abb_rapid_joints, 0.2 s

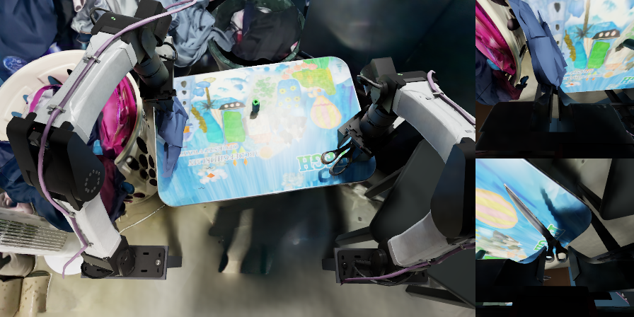R joints 6 102 68 -58 0 57, 276 -253 606, -4 -1 -100, -77 -63 3, 48. L joints -15 115 105 -73 -1 -18, 363 201 688, 12 -2 -99, 5 -100 3, 9. Camera 4 -8 1355, 32 5 -95, 2 -100 -5
T_ROB_R: MoveAbsJ [5.8,101.6,67.5,-58.1,0.3,56.6], vmax, fine, tool0;
T_ROB_R: g_MoveTo 47.6;
T_ROB_L: MoveAbsJ [-15.3,115.1,105.1,-73.3,-0.7,-18.3], vmax, fine, tool0;
T_ROB_L: g_MoveTo 9.3;

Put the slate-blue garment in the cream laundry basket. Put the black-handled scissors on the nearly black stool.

T_ROB_R: MoveAbsJ [-0.8,97.2,65.5,-59.4,-0.2,48.0], vmax, fine, tool0;
T_ROB_R: g_MoveTo 3.9;
T_ROB_L: MoveAbsJ [-11.1,110.7,109.8,-78.9,0.0,-15.5], vmax, fine, tool0;
T_ROB_L: g_MoveTo 0.0;
